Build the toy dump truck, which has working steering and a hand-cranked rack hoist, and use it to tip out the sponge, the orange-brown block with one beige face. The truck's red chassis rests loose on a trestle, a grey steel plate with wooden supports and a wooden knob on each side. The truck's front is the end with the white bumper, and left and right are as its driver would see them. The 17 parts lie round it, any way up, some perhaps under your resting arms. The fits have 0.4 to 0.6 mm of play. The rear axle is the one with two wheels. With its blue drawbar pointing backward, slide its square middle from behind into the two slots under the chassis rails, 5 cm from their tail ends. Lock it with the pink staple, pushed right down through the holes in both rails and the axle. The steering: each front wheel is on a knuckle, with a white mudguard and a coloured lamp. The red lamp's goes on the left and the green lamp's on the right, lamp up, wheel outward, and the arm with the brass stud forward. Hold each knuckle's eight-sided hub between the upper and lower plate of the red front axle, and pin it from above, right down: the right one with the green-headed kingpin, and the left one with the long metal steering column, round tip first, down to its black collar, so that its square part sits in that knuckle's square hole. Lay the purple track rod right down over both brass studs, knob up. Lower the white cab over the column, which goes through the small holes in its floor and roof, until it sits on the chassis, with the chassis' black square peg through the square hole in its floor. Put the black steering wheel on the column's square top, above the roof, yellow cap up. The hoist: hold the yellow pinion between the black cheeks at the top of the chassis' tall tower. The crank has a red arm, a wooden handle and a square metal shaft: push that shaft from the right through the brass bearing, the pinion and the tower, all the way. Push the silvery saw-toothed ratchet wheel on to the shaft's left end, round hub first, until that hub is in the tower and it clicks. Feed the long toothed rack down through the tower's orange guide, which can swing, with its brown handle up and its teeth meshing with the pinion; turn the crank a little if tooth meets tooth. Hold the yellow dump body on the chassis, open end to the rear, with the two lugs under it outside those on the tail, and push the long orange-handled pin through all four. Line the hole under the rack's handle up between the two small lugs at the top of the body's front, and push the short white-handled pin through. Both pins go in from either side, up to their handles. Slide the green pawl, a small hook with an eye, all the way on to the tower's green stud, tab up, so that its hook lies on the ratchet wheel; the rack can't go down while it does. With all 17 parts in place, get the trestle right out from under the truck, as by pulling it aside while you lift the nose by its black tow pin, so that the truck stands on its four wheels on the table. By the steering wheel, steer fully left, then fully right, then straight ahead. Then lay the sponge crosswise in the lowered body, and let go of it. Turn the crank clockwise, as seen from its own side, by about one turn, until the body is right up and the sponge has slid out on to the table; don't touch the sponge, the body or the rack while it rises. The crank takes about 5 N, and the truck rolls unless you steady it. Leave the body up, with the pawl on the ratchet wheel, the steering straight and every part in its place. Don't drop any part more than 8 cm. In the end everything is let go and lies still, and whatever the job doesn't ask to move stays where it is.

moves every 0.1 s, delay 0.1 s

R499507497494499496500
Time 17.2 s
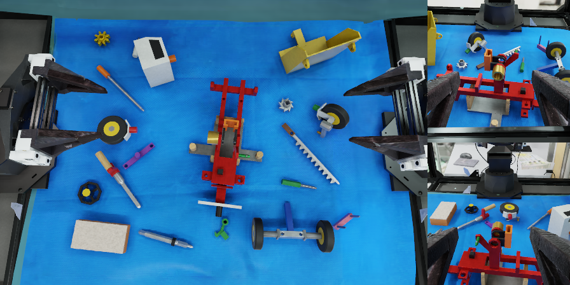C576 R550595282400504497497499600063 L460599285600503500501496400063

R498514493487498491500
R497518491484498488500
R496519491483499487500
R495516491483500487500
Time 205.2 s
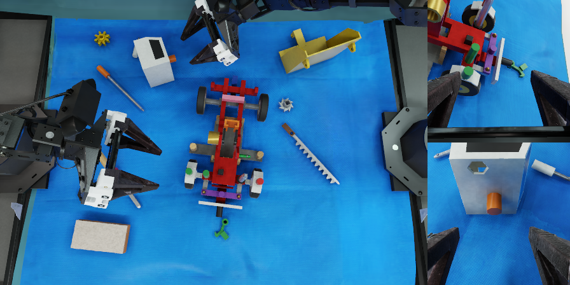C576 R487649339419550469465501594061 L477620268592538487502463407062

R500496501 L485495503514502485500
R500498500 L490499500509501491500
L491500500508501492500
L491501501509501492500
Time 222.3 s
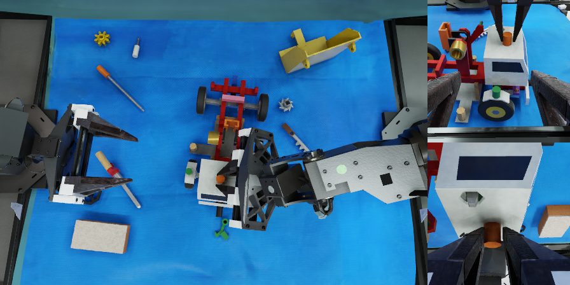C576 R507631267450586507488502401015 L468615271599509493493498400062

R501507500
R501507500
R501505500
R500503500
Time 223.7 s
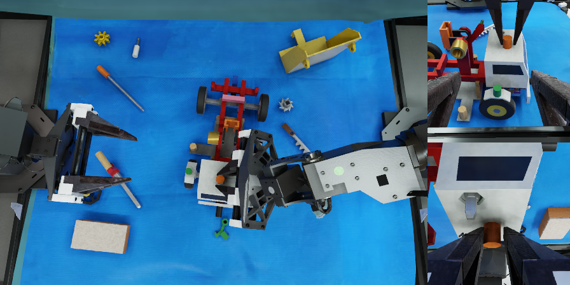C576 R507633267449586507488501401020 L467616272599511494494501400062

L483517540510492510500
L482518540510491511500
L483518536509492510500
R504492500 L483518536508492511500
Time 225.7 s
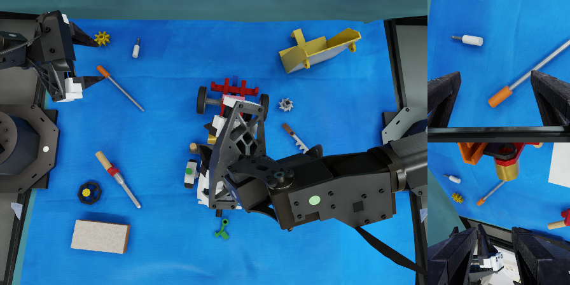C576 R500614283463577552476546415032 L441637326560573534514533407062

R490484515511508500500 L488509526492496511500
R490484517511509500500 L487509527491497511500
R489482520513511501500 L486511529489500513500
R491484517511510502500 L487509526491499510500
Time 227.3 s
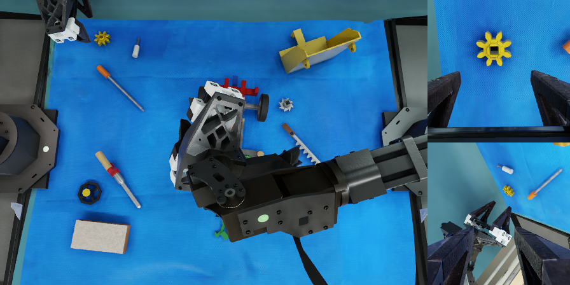C576 R494607291474564573463563432035 L428649354528596501503501400062

L502505501
L502502500
hold
L501499498
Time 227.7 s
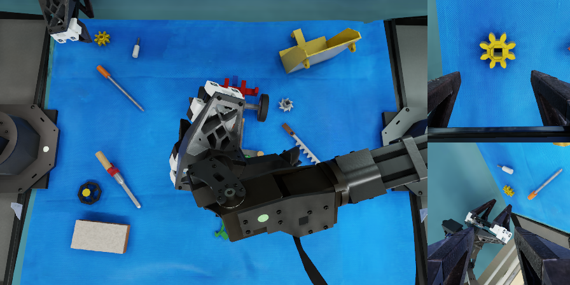C576 R494607291474564573463563432035 L429651355528596502503501400062

L501499498
L501499498
hold
hold
hold
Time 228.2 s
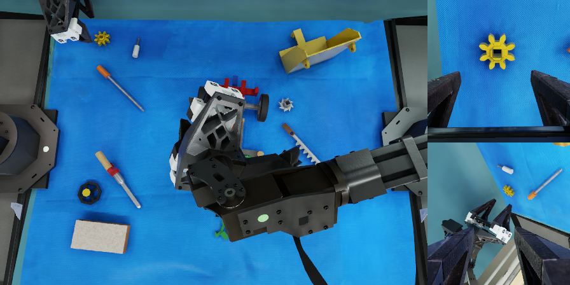C576 R494607291474564573463563432035 L429651355528596501503500400062

hold
hold
L502508500500501500485
L504515500500502500485
L505519499499501500492
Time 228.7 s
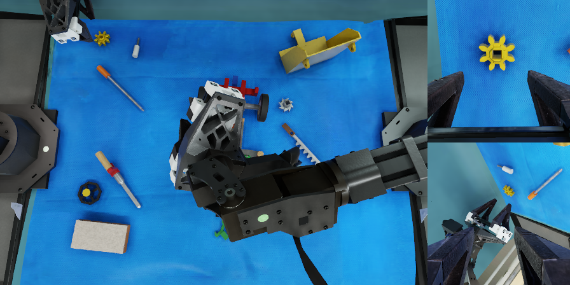C576 R494607291474564573463563432035 L429652355529596502503501400052

L504514499
L504512498
L503512498
L503512498
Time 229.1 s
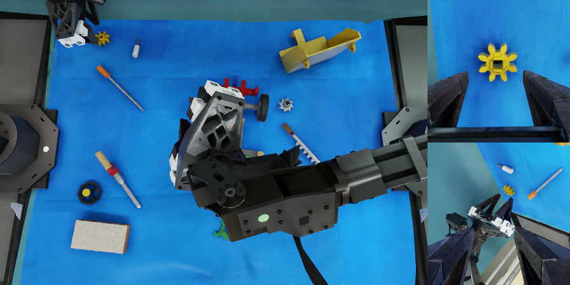C576 R494607291474564573463563432035 L430656355529596501502501400048

L503512499
L503511498
L503511498
L503511498
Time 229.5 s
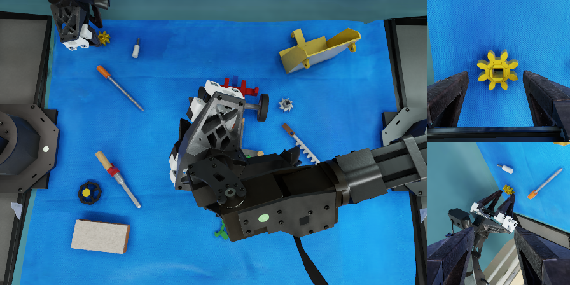C576 R494607291474564573463563432035 L431659355529596501502501400048

L502509498
L501505498
L500504497
L500504497
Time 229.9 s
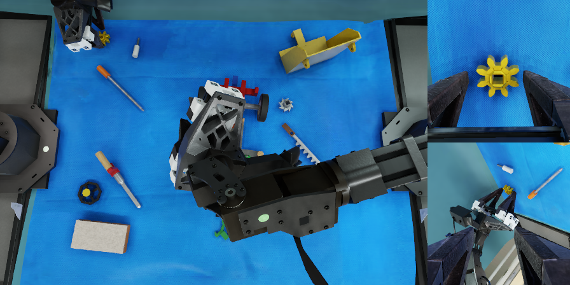C576 R494607291474564573463563432035 L432660355529596501502500400048

L500503498
L500503498
L500502498
L500502499
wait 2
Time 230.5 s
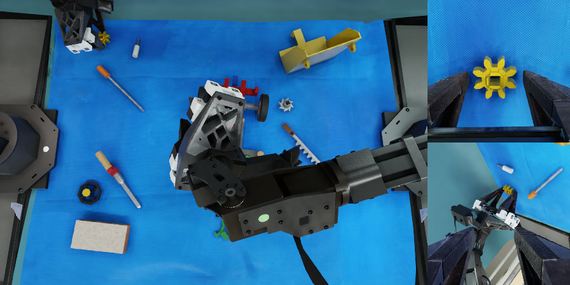C576 R494607291474564573463563432035 L432661355529596500502500400048

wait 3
L499500500500500500460
L499500500500500500460
L500500500500500500465
L500500500500500500465
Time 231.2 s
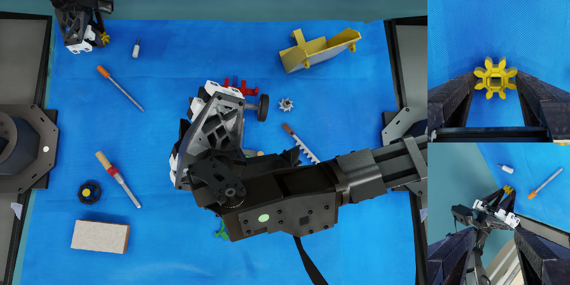C576 R494607291474564573463563432035 L432661354529596500502500400035

L500500500500500500465
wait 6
R500503485499496499500 L502487498499501500490
R501504470498492499500 L504475496499502500490
R501506462498490499500 L506468496500503499490
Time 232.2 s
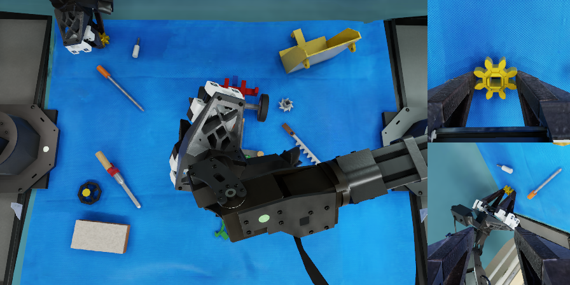C576 R494607290473564572464563431035 L432660353528596498501498400035

R500507463498490500500 L514469489498507497490
R499508470498491500500 L520474480494510495490
R499507480499494500500 L521479480494510495490
R499507491499497500500 L523480478493512495490
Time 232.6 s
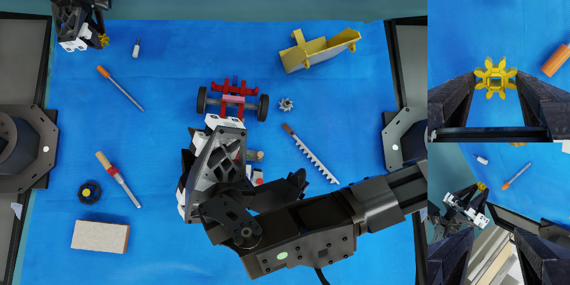C576 R494609279466565568472562426035 L435653347529595489492491401035

R498507498 L525479476492513494490
R498505501 L521481481494510494490
R499504502 L522481479493511494490
R500503501 L524480476492513494490
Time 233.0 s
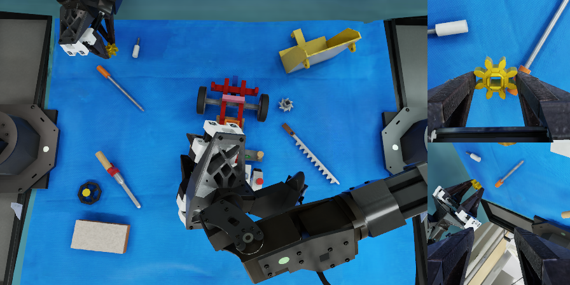C576 R494610278464566566473561425035 L442649339532592475478482404035

R500502501 L520483481494511495490
R500502502 L520484480493512495490
R500502501 L522484477491513494490
R500502501 L518487482493510495490
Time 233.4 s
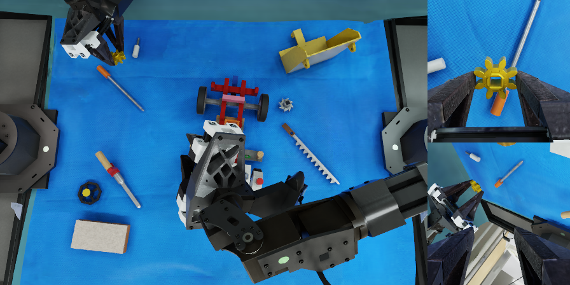C576 R494610278464566566473561425035 L448644332532587462463475411035

L519486480492511495490
L521484477490513494490
L525482472488517493490
L526482470488518493490
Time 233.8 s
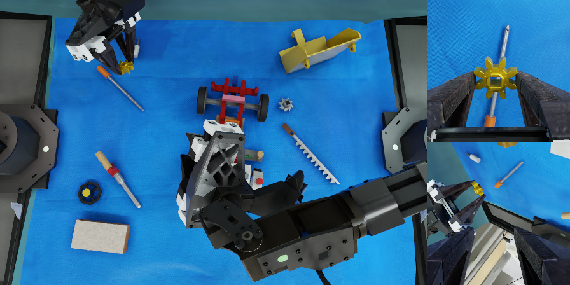C576 R494611278464566566473561425035 L454640324530580448448468421035

L525482471488517493490
L524481472488517493490
L523481472488518493490
L523481472488518493490
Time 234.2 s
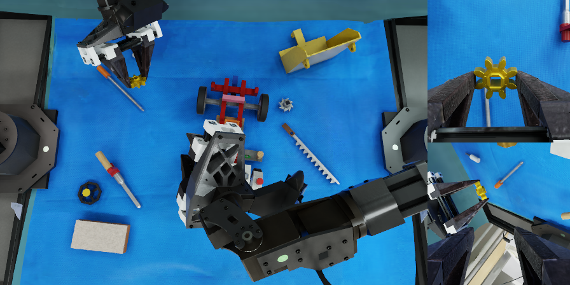C576 R494611278464566566473561425035 L462635314522570432431462439035

L523481472488518493490
L523481472488518493490
L523482473488517492490
L522482473488518492490
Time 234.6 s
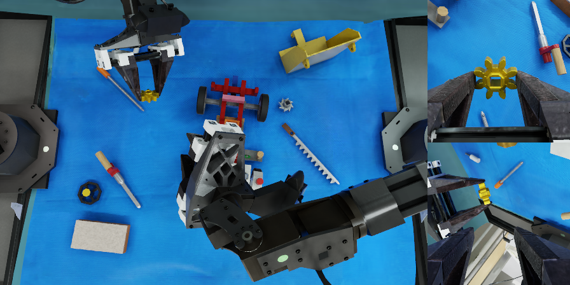C576 R494611278464566566473561425035 L470631304510558419417460461035

L521481474488518492490
L521480474489518491490
L514485483492511494490
L512486485493510494490
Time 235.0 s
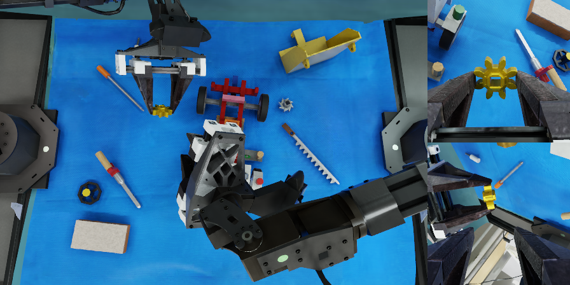C576 R494611278464566566473561425035 L477627296496547412408463485035

L512486487493510493490
L513486486493511493490
L509489488496508495490
L508489490496506495490
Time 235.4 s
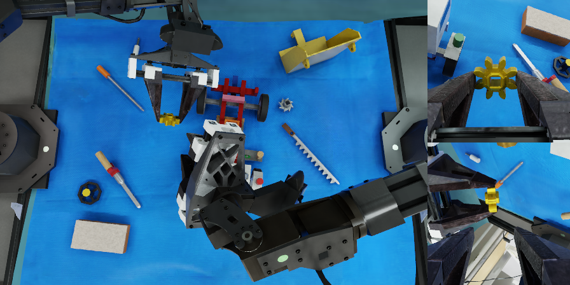C576 R494611278464566566473561425035 L481625291488541410406467498035

L507489493496505495490
L507490493496506495490
L507490493497506495490
L507490493497505495490
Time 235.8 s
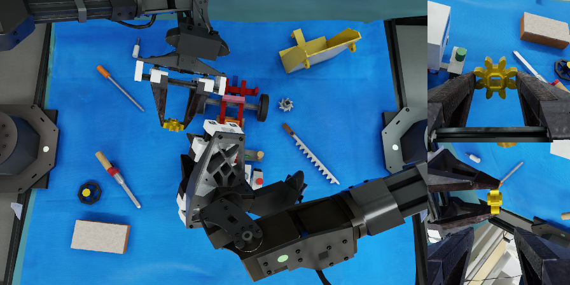C576 R494611278464566566473561425035 L483624289483538409405470505035

L506489492496505495490
L506489493496505495490
L504491496498503496490
L503492498499502497490
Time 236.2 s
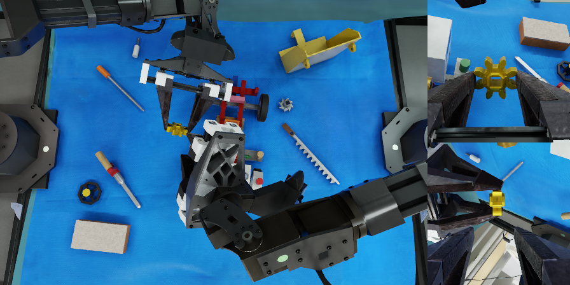C576 R494611278464566566473561425035 L485623286479536409404473511035

L502493499499501497490
L501493500
L501493500
L501493500
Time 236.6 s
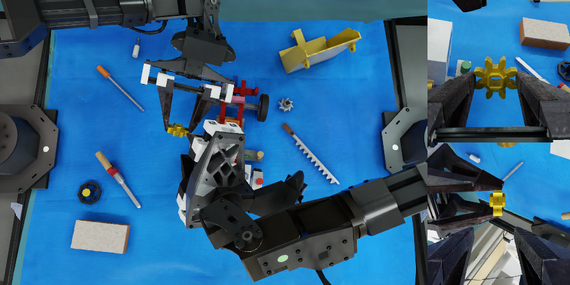C576 R494611278464566566473561425035 L485622286479536409404474512035

L501494500
L501495500
L501496500
L500497500
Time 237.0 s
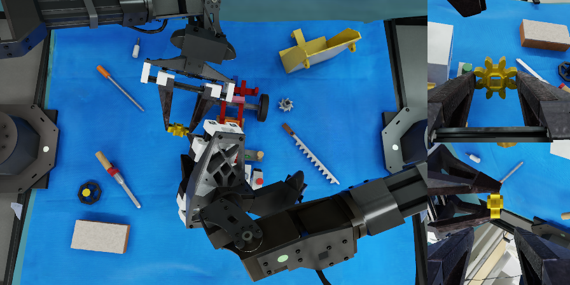C576 R494611278464566566473561425035 L485621286479535409404475512035

L500498500
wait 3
R497506505500500500486
R496512510500501500486
R495514512500501500492
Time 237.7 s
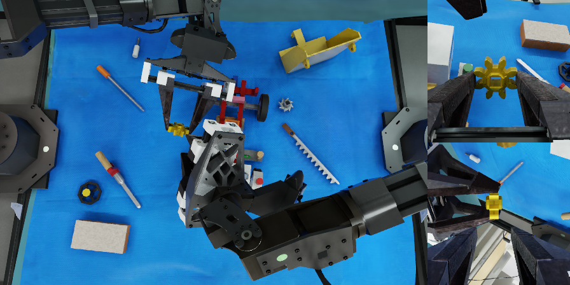C576 R493612279464566566473561425026 L485621286479535409404475513035

R495512512
R496509509
R497508508
R497508506
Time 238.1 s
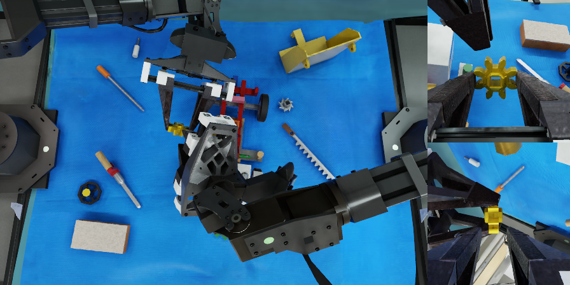C576 R492615283465566566472560425022 L485621286479535409404476513035

R497506506
R497506506
R497506506
R498505504
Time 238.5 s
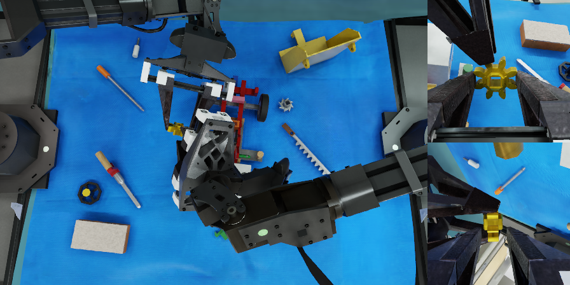C576 R491617284465566566472560425022 L485621286479535409404476512035

R499503503
hold
hold
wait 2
R500501500500500500478
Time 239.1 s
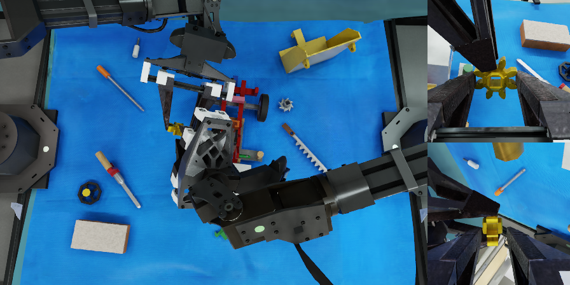C576 R490618285465566566472560425022 L485621286479535409404476513035

R500500500500500500478
R500500501500500500490
R501500500500500500491
R500500500500500500491
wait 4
L499500500500500500514
L499499500500500500514
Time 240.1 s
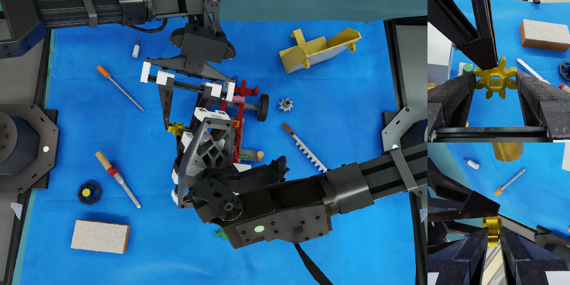C576 R490618285465566566472561425009 L485621286479536409404476512035

L500500499500500500512
L499501500
hold
hold
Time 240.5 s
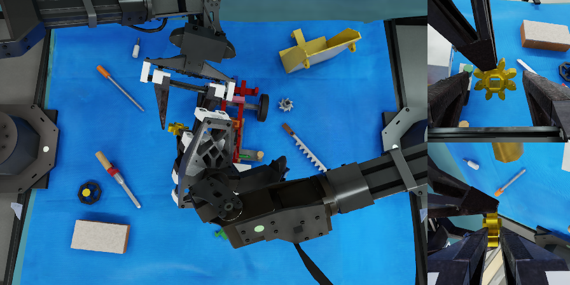C576 R490618285465566566472560425009 L485621286479536409404476512047

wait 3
L502498508
L504494517
L506492523
L507494528
R504499485495503503491 L506498525
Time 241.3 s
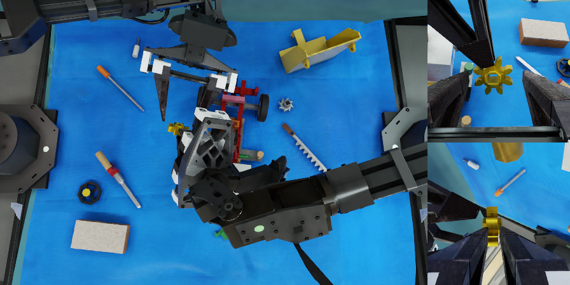C576 R490618285465566566472560425009 L486617290478536409404478514047

R507499471489507507491 L505500520
R506499472491505506491 L504502513
R506496468490505506491 L504502511
R507494467488508508491 L504501513
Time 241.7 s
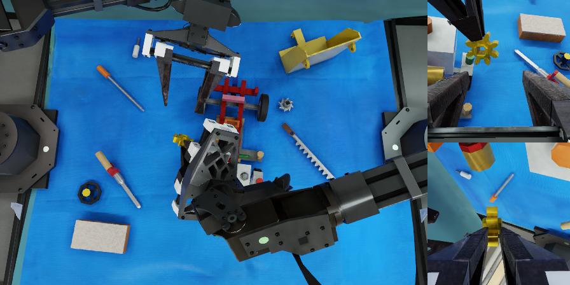C576 R493620279467570563463552423009 L487615295478537410404478514047

R509493468486512509491 L489505509496497508500
R510494468485512509491 L475510505492496514500
R509493473486512508491 L466515499490495518500
R509491478486513507491 L463513495489495519500
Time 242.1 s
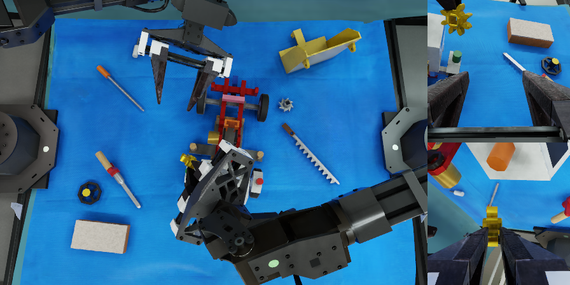C576 R496621270470577557447536423009 L482618296477529407406469514047

R506490484490509506491 L474510496492496513500
R506490488491509505491 L475512496493494511500
R507490490491510505491 L471515495492491511500
R506489492491510505491 L473516496493491510500
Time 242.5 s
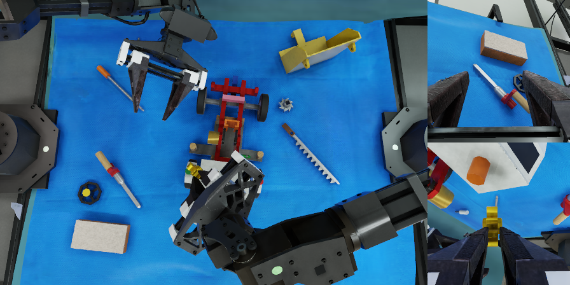C576 R499622266474581552435525428009 L471622293478516404412455513047

R506489493491510505491 L472518496493488509500
R506488494490512506491 L470521494493486508500
R506488495491511505491 L474519495494487507500
R506487497491512505491 L474520495495484506505
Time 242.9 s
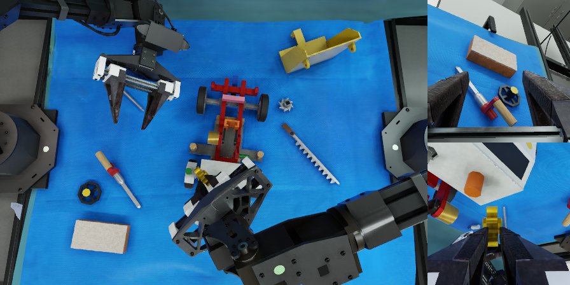C576 R501622264478585548425517436009 L461628290490506401416447505047

R507488498490514505491 L471522494496482505505
R505488499492511504491 L477519496497485505500
R506488498492512504491 L477519496499483504500
R507488498490516505491 L473522493500481503500
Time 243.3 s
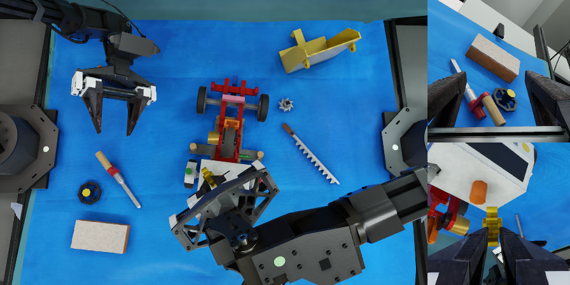C576 R504622263483588544415510448009 L452635288508503400418443492051

R508489500489518505491 L472523494503478502506
R509488501489519504491 L473523494505477501506
R509489507490519503491 L476521494508479500506
R509489511491520503491 L478520494509481500500
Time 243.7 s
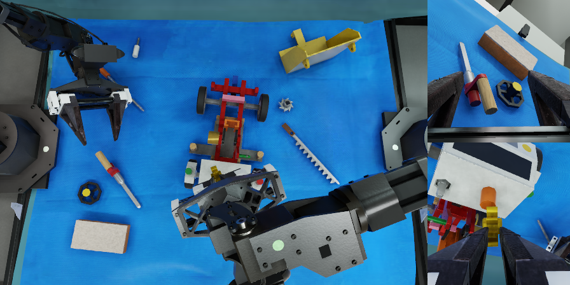C576 R506621264490592538406504467009 L443642285533509406423446468057

R508489518492520503491 L483517495512485499500
R508490523492520502491 L486516495515488497500
R509491529493521501491 L490513495517493496500
R509492531494520501491 L493511496517496495500
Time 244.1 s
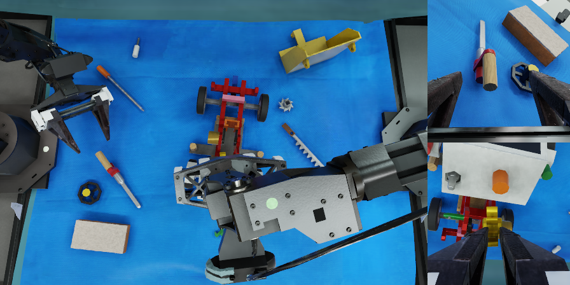C576 R508620270498595532400501492009 L438647284549525417428459445059

R507494521496513501491 L495507496510498498500
R505496517497509501491 L496507497510500498500
R504499514497507501491 L497507498511501497500
R504499511497506501491 L497506497509501497500
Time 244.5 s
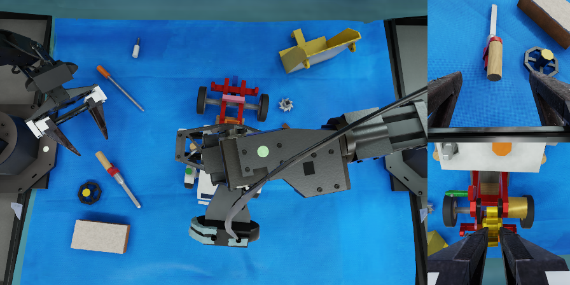C576 R510620279503596529400501508009 L437649285553537424427475437059

R503500507498504502491 L497508496511503497500
R502501502499502502491 L497510495514504496500
R502500499 L498512494512505497500
R502498499 L498512493508504499500
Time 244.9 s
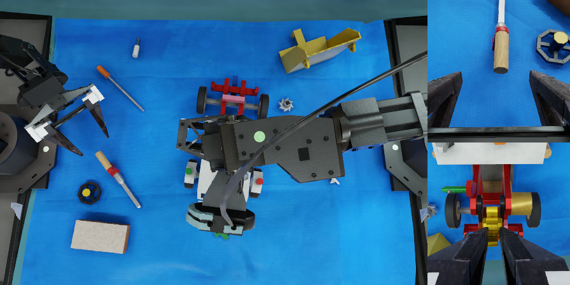C576 R510622281505596528401501512009 L437651285554548430423493436059

R502496498 L498512493505503501500
R501495499 L498510493503502502500
R501494498 L499509492
R501495498 L500508491497501502500
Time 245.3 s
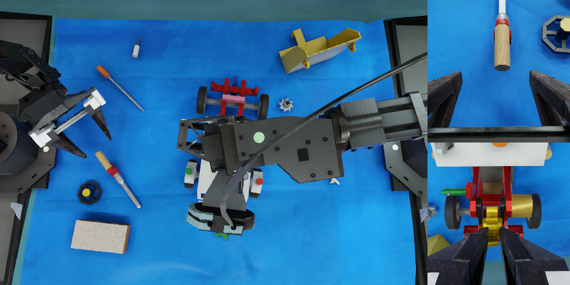C576 R510622281505596528401501513009 L438653284552554434421501438059

R501496499 L499508491496500503500
R501497499 L497507492496500503500
L496506493496500503500
L496505494496500503500
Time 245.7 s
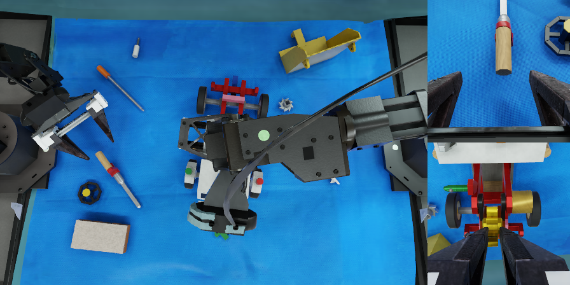C576 R511621281504596527401500513009 L439654284553554434421503439059

L496505494496500504500
L496505494496501504500
L496504494496501504500
L497504496497500503500
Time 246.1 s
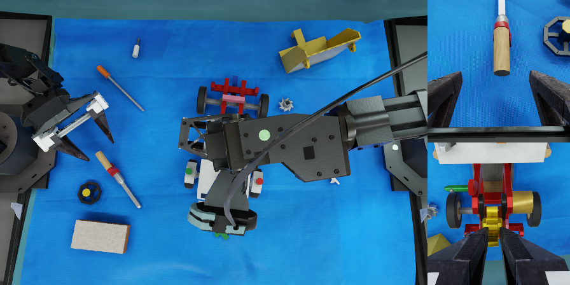C576 R511621281504596527401500513009 L439655283552554434421501439059

L498502497
L498501498
hold
hold
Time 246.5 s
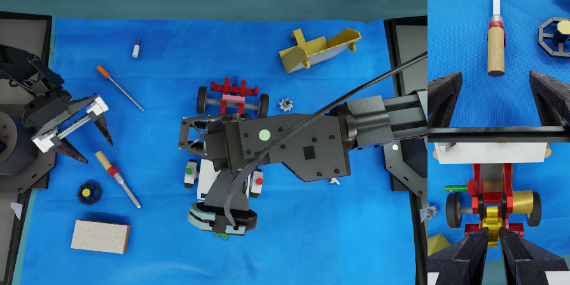C576 R511621281504596527401500513009 L438656282551553432421498439059

hold
L505505494499500500466
L508509489499500500466
L509510487500500500479
L506507492
